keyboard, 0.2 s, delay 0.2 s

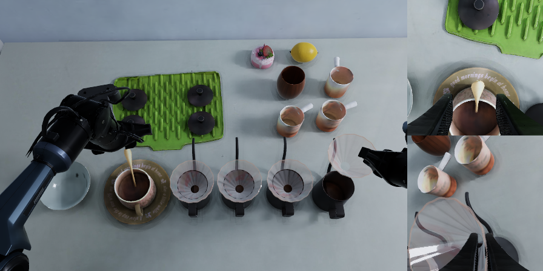R 322 695 280, -23 79 57, 87 43 -24, 6. L -218 700 332, -4 97 23, 98 0 18, 41. Camera 862, -4 90 44, 100 4 0

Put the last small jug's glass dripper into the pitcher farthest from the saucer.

R> a2 s7 x6 L> x1
